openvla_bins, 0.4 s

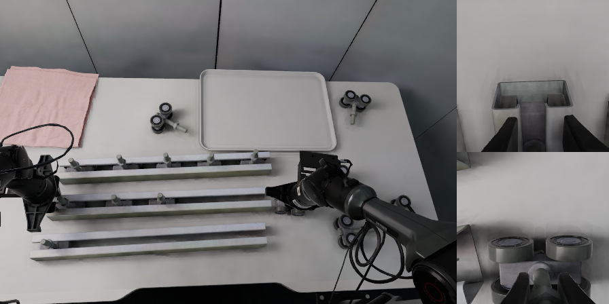R 159 115 828, -6 27 96, 99 12 3, 18. L -401 114 782, -9 42 90, -6 -91 42, 30. Camera 843, 9 -42 -90

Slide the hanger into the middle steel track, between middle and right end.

127 122 124 126 136 150 0 128 128 128 128 128 128 77
